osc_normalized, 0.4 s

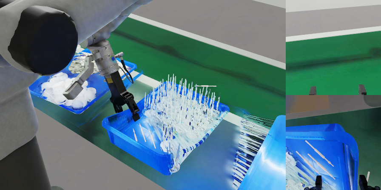R 307 -130 33, -8 -52 -85, 14 84 -53, 61. L 561 223 105, 94 -14 -32, -15 -99 -1, 70. Camera -206 -564 634, 63 47 -62, 60 -80 1

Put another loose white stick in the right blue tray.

[0.015, 0.052, -0.016, 0.000, 0.000, 0.000, -0.77, 0.000, 0.000, 0.000, 0.000, 0.000, 0.000, -1.00]
